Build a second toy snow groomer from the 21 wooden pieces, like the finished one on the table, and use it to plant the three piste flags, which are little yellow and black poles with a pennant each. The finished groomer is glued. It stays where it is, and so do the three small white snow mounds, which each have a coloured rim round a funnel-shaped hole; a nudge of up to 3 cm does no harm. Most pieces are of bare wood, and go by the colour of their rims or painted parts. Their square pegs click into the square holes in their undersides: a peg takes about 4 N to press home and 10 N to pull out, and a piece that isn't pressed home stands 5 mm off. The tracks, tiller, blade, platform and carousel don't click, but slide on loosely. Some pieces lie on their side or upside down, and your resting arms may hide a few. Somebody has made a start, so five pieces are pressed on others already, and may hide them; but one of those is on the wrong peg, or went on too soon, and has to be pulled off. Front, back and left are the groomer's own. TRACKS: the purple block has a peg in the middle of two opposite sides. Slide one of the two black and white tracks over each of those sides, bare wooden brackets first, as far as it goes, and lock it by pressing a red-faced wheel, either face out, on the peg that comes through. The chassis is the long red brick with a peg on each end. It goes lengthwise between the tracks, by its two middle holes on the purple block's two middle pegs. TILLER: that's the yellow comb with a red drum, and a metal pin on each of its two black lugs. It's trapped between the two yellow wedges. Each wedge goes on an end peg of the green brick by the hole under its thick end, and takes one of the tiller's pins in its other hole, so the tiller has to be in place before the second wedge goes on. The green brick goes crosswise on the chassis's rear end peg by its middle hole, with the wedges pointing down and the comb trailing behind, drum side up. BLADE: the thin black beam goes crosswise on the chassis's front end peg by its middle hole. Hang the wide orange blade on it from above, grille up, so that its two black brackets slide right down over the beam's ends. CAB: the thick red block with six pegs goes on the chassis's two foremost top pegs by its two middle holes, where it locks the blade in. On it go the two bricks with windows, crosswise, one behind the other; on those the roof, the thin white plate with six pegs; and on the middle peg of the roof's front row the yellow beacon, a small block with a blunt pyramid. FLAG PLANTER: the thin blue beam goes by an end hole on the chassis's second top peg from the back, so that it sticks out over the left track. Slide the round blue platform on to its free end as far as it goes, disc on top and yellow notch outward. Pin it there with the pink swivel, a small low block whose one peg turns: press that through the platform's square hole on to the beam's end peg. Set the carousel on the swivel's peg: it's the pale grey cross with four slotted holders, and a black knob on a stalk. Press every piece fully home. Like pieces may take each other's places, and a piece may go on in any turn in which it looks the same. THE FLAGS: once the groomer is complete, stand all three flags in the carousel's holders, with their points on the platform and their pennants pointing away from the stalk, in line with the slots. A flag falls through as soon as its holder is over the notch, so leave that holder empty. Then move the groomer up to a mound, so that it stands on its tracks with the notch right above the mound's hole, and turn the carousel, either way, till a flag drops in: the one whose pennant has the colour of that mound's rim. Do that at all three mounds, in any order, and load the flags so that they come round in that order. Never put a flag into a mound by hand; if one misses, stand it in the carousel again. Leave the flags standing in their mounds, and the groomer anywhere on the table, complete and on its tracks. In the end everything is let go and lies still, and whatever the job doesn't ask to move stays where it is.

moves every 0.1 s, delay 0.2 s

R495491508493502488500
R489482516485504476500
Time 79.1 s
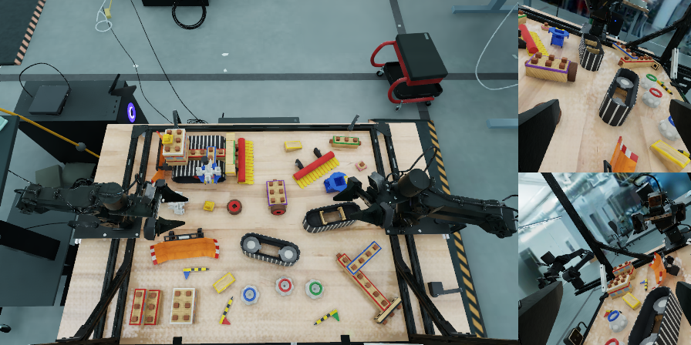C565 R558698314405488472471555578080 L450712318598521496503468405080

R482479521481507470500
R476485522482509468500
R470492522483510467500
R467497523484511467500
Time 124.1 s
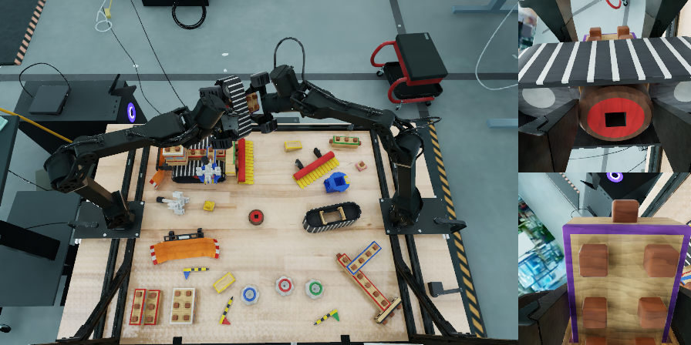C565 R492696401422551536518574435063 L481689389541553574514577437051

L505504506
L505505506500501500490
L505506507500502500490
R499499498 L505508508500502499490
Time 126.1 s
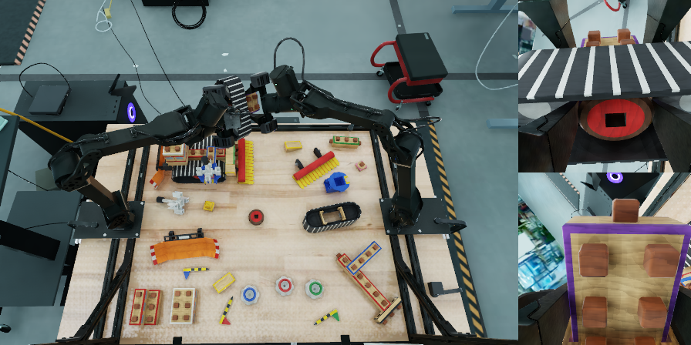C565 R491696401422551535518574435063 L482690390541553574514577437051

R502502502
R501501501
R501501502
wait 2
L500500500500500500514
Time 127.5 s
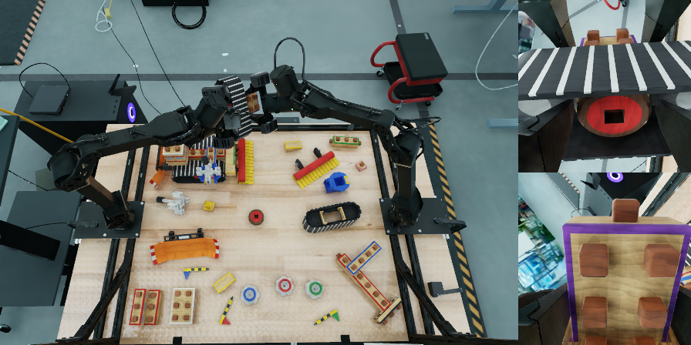C565 R492696401422551536518574435063 L482690390541554574514577437059

L487484475
L491489484
L497496495
hold
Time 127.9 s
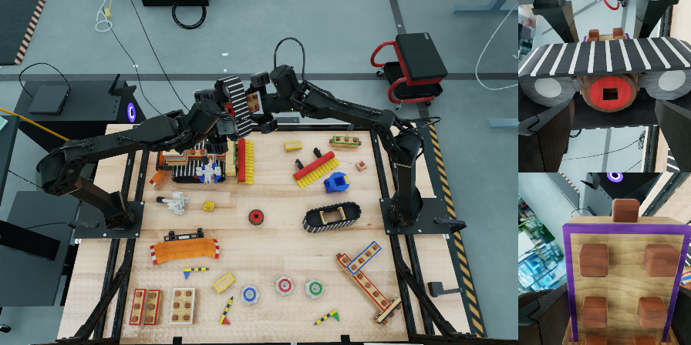C565 R492696401422551536518574435063 L478685382541553574513577437059

hold
hold
R507496509
R513492518
R518495530
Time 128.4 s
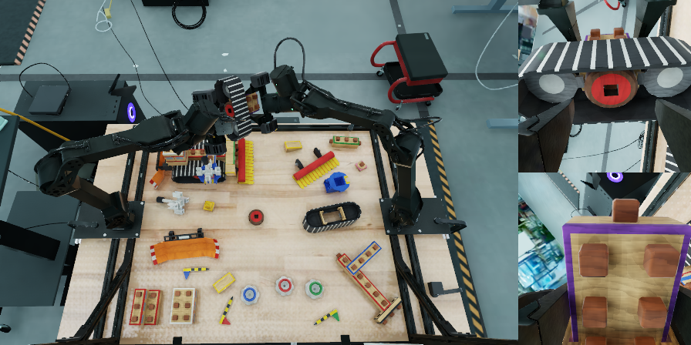C565 R492696401422551536518574435063 L477684382541553574514577437059

R520500537
R518505534 L513501494499501496521
R516504530 L527501489498503492521
R512501522 L542511484496504488513
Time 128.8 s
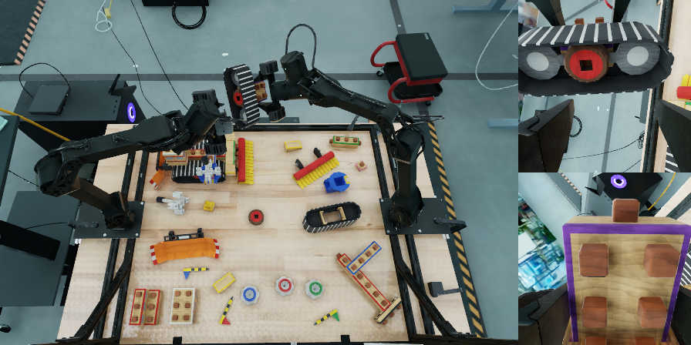C565 R499695414422551536518574435063 L478684381541553574514577437063

R511500518 L550519482494505485500
R506500510 L552528478493505485500
R502499503 L551529475493505485500
L547532473492505485500
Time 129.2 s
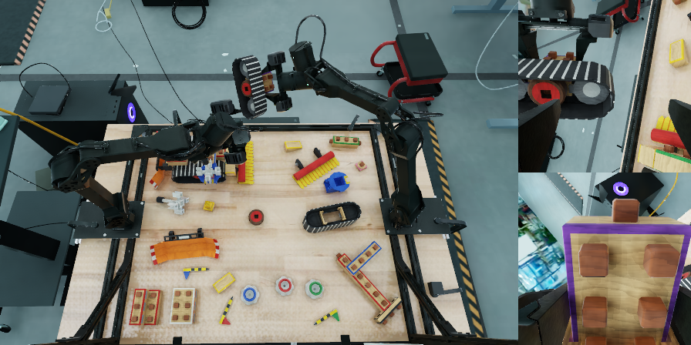C565 R504696422422551536518574435063 L495689375554550568523569432079

L545534470491506485500
L541535466490506485500
L538537464490507486500
L534537461489507486500
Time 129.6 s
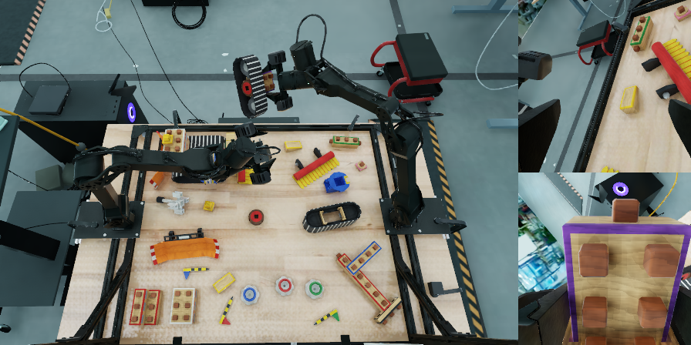C565 R505696423422551536518573434063 L513703363568545558530555422079

L530538458488507486500
L525539455488508487500
L521540454487508487500
L517539453486508487500
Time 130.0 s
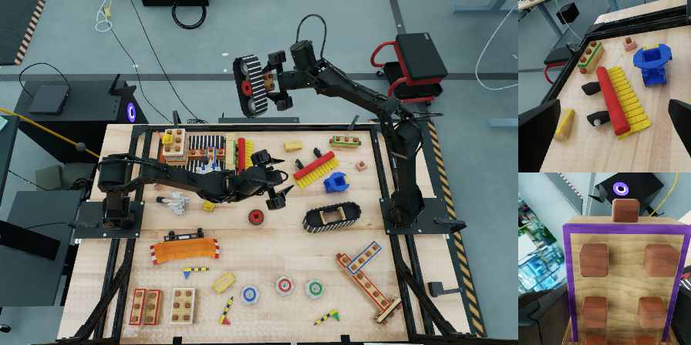C565 R505696423421551536518573435063 L527720344582537543531534411079

L514537451485509488500
L510533457487508490500
L507528462489507492500
L508521474492505494500
